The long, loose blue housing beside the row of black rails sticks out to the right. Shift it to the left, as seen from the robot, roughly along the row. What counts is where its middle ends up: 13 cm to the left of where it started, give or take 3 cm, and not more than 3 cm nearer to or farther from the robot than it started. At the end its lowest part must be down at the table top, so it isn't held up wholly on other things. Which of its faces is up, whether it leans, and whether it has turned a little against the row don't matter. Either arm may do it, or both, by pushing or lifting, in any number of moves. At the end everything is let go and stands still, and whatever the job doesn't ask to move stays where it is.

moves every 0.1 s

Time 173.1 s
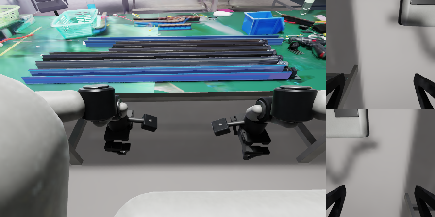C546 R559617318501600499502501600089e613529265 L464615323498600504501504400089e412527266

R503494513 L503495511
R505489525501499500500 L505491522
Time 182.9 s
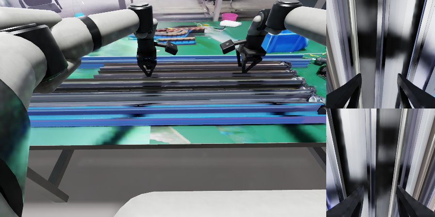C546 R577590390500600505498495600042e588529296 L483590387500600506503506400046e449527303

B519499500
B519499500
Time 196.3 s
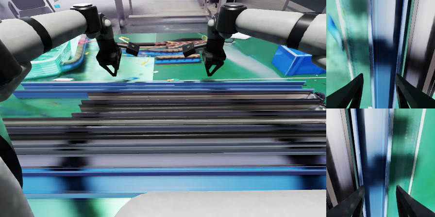C546 R543591386501600508503492600041e578528301 L450590389501600507497507400041e436525295

hold
hold
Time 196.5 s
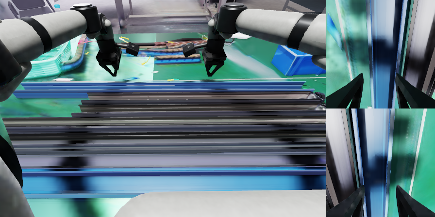C546 R543591386501600507503493600041e578528301 L450590388501600507497507400041e436525295

hold
hold
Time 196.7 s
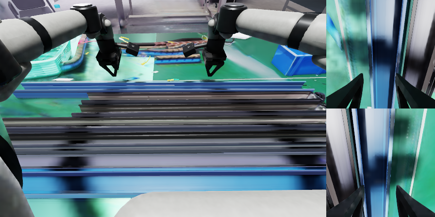C546 R543591386501600507503493600041e578528301 L450590388501600507497507400041e436525295

hold
hold
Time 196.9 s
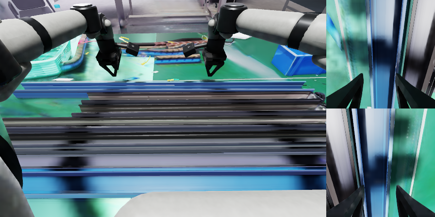C546 R543591386501600507503493600041e578528301 L450590388501600507498507400041e436525295

hold
hold
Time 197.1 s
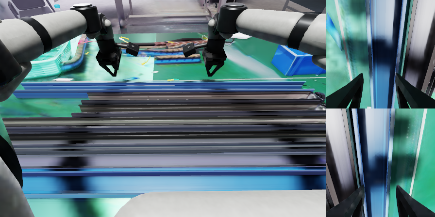C546 R543591386501600507503493600041e578528301 L450590388501600507498507400041e436525295

hold
hold
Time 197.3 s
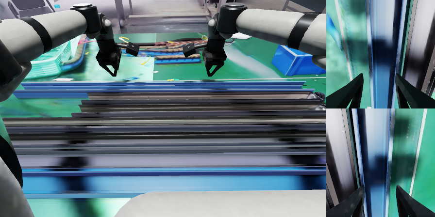C546 R543591386501600507503493600041e578528301 L450590388501600507498507400041e436525295

hold
hold
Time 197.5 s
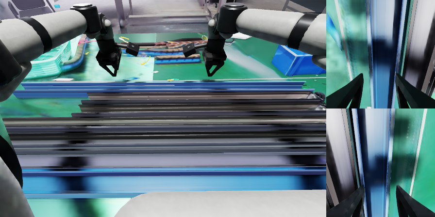C546 R543591386501600507503493600041e578528301 L450590388501600507498507400041e436525295

done
